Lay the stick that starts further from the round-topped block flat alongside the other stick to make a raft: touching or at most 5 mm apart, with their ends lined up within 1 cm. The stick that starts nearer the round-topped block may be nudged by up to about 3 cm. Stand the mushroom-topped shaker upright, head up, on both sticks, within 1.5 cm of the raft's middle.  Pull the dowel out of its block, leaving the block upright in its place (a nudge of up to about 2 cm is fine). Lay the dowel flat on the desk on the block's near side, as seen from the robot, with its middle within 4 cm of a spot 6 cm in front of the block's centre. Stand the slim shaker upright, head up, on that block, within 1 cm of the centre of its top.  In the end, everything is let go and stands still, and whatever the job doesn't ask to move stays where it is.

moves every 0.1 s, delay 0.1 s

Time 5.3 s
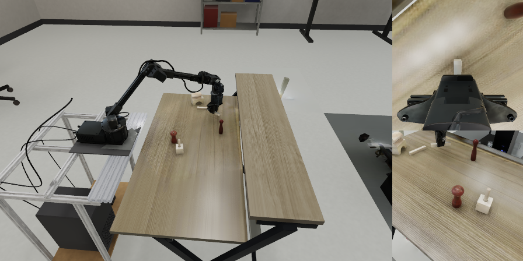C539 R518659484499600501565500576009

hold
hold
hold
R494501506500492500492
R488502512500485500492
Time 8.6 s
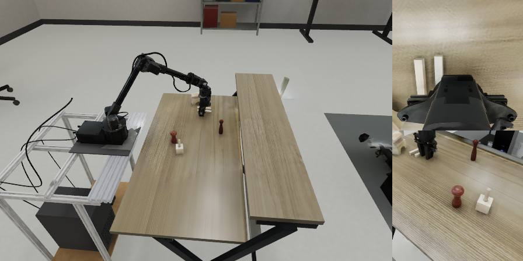C539 R505667489499600501515500599018

R502499507
R501499508
R500501509
R501500509
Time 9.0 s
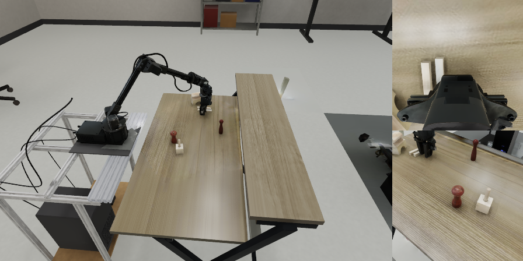C539 R506666491500600501516499599018

R501500508
R501500505
R500500503
hold
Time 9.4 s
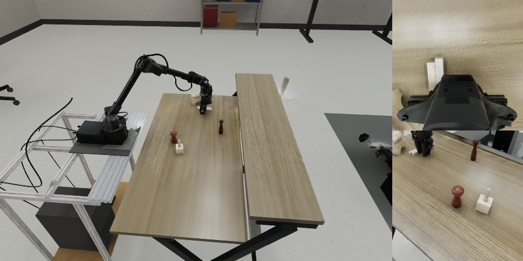C539 R506666493500600501515499599018

hold
R499489493
R499478484
R493477474500500500529
R487477469501500498529
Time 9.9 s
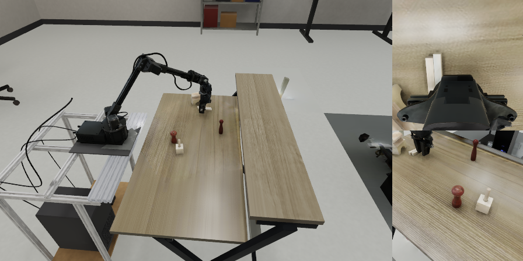C539 R504663492498600500514500599023

R487482470501502498518
R487484468
R485486467
R486487468
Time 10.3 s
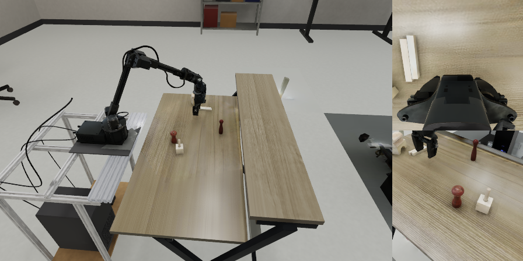C539 R497658480497600500513501599046

R486488468
R484489466
R485489467
R485488468
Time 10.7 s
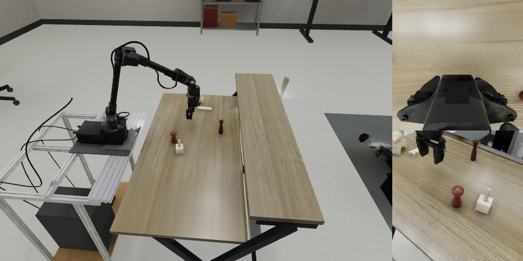C539 R491655470497600500513501599046

R483489466
R484489468
R484489467501502498500
R482490466
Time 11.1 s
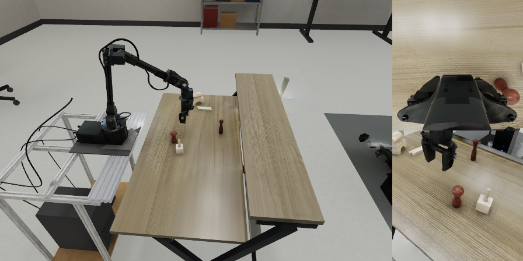C539 R484652459497600500513500599046

R483491467500503499500
R491493480501503499500
R492496483
R491498483
